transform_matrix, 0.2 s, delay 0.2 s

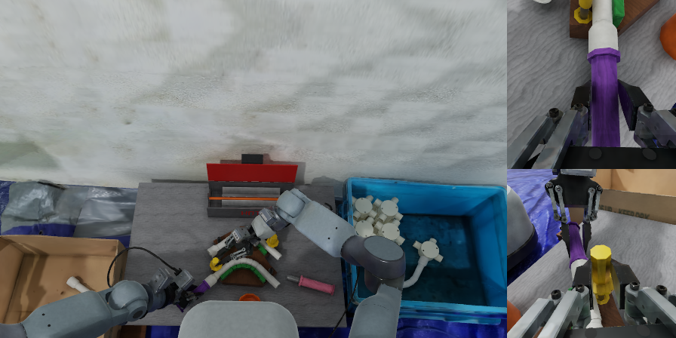R 385 79 263, -48 78 -40, 85 52 1, 19. L 309 133 205, 28 -51 -81, -73 -67 17, 26. Camera -16 -6 1555, 49 -2 -87, 0 -100 2
right matrix: -0.213 0.853 -0.476 0.385 0.339 0.522 0.783 0.079 0.916 0.005 -0.400 0.263; gripper: 0.019
left matrix: 0.627 -0.726 0.283 0.309 -0.541 -0.667 -0.513 0.133 0.561 0.169 -0.811 0.205; gripper: 0.026

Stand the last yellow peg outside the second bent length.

right matrix: -0.213 0.853 -0.476 0.386 0.343 0.521 0.781 0.080 0.915 0.003 -0.404 0.248; gripper: 0.000
left matrix: 0.627 -0.726 0.284 0.309 -0.541 -0.667 -0.512 0.133 0.561 0.167 -0.811 0.205; gripper: 0.000
